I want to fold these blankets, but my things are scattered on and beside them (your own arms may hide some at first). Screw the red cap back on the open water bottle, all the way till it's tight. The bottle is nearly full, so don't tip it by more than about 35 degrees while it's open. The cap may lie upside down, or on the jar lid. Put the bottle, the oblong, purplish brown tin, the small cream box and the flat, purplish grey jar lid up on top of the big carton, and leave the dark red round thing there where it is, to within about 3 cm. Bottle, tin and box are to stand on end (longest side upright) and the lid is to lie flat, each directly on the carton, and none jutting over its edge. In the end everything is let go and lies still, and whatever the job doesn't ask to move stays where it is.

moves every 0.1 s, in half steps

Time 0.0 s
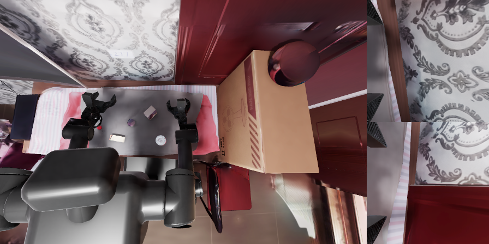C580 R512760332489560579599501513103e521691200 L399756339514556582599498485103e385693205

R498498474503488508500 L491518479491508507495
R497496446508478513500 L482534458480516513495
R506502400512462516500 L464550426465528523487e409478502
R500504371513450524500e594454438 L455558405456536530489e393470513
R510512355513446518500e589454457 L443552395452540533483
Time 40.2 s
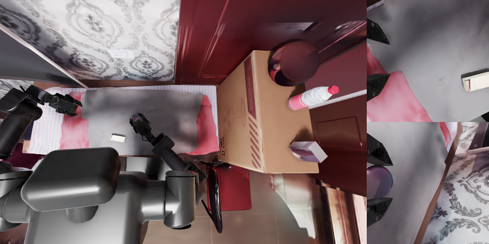C580 R442767302448553567579501561054e529690206 L361746305508600496458500409049e336663227

R602416552499526496490
R600414549498526498490
R605414546498526498490
R607412546499526496490
R606414540499526496490
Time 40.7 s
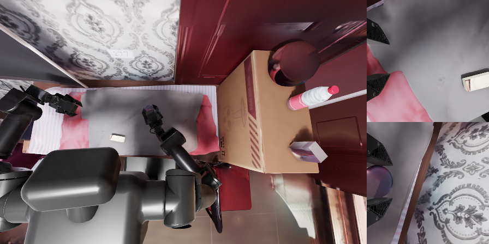C580 R468748313467557575591500541054e542685201 L361746305508600496458500409049e336663227

R606410538500526498490
R607410532502526498490e520484473
R609408529503526495490e513488474
R608410521502526498490
R608406521504526497490
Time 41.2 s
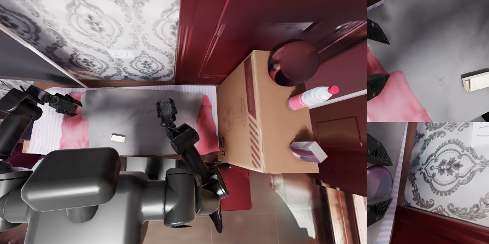C580 R494727319486559580598498519054e547681196 L361746305508600496458500409049e336663227

R611406515503526495490
R610404507503526495490
R609402501507526495490
R609402497507524495490
R607404487507522495490
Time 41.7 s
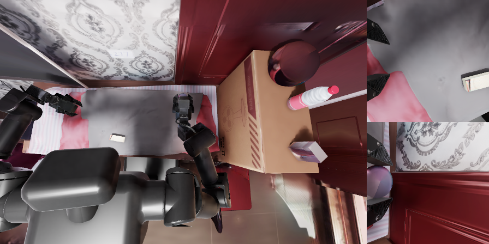C580 R521705319505557582600494498054e548679192 L361746305508600496458500409049e336663227

R611400483509524495490
R609406473509524495490e489500479
R609408469510524497490
R612412462510526497490
R618414461509526495490
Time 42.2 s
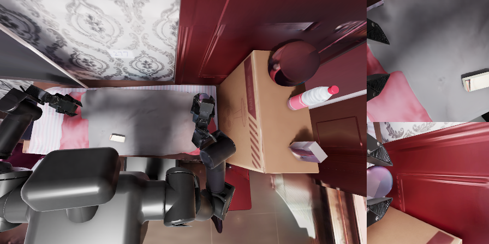C580 R547684311522552582597492479054e547678188 L361746305508600496458500409049e336663227

R619422455507526495490e525474476
R623426453508528497490e532466469
R626438446506528497490
R626444444506530497490
R625452440504530499490
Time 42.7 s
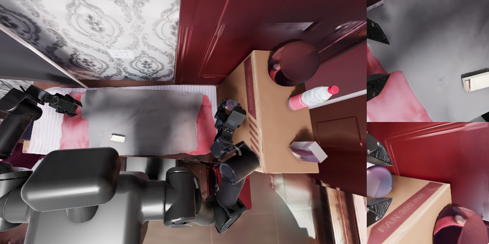C580 R576669298541549577590493456054e551672181 L361746305508600496458500409049e336663227

R623458439504530501490e513468464
R626462434504532501490e511468462
R624470430502530502490
R623476428502530502490
R619480429503530504490
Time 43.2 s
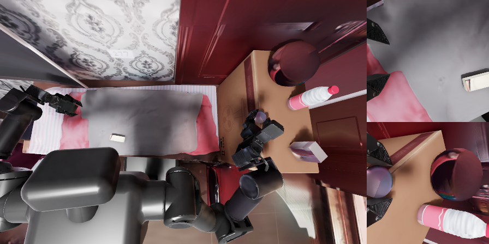C580 R606662282559548565575496435054e553667175 L361746305508600496458500409049e336663227

R615490430503530506490
R615494430503530506490
R589512445503524504490e498490484
R563526461502516502490e488500486
R528536480500508502490
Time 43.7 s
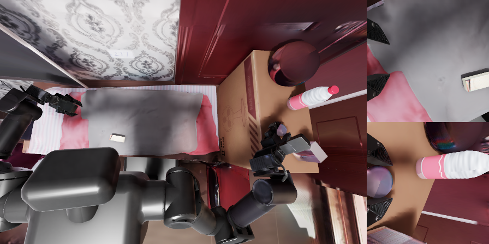C580 R629664268569549552561499421054e552665172 L361746305508600496458500409049e336663227

R509532491
R500514502
hold
R499494504
R499494504
R501494504
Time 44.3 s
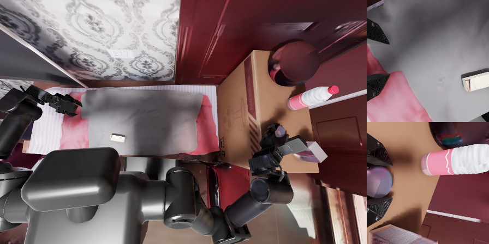C580 R629668267569550552560499420054e550667171 L361746305508600496458500409049e336663227

R500496502
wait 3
R500506500
R500512500
R498514498
R498512498
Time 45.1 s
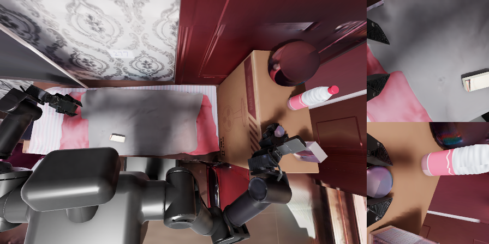C580 R629669268570549552560500420054e549667171 L361746305508600496458500409049e336663227

R500514500
R500514500
R498518498
R500500500500500500490
hold
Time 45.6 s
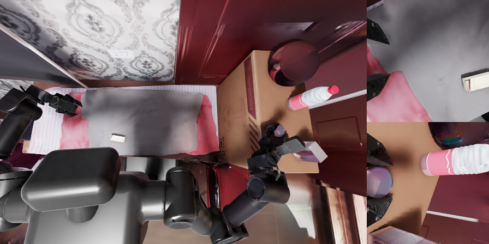C580 R630669268570548553560500420054e548668171 L361746305508600496458500409049e336663227

hold
R502502498
R502502498
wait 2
R502502500500500500530
R502502500500500500530
